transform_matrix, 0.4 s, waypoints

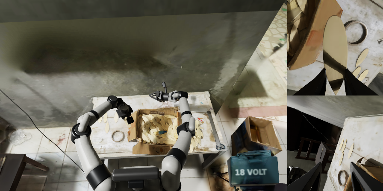R 609 -109 255, 31 91 -27, 31 -37 -88, 42. L 450 91 225, -10 5 -99, -44 89 9, 25. Camera -128 -41 1332, 57 -1 -82, -4 -100 -2
right matrix: 0.900 0.312 0.306 0.609 -0.183 -0.367 0.912 -0.109 0.397 -0.876 -0.273 0.255; gripper: 0.042
left matrix: -0.893 -0.440 -0.095 0.450 -0.445 0.894 0.049 0.091 0.064 0.087 -0.994 0.225; gripper: 0.025

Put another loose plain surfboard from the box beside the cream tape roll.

right matrix: 0.900 0.311 0.305 0.609 -0.182 -0.368 0.912 -0.110 0.396 -0.876 -0.274 0.255; gripper: 0.043
left matrix: -0.962 -0.189 0.196 0.542 -0.196 0.980 -0.020 0.126 -0.189 -0.057 -0.980 0.159; gripper: 0.021
